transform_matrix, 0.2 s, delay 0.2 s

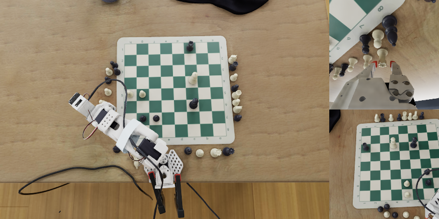R 138 180 41, 26 31 -91, -75 66 2, 24. Camera 1 0 715, 20 -2 -98, -7 -100 1
matrix: -0.610 -0.750 0.255 0.138 -0.681 0.661 0.315 0.180 -0.405 0.018 -0.914 0.041; gripper: 0.024

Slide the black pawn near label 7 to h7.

matrix: -0.718 -0.607 0.340 0.140 -0.479 0.786 0.391 0.164 -0.504 0.118 -0.855 0.069
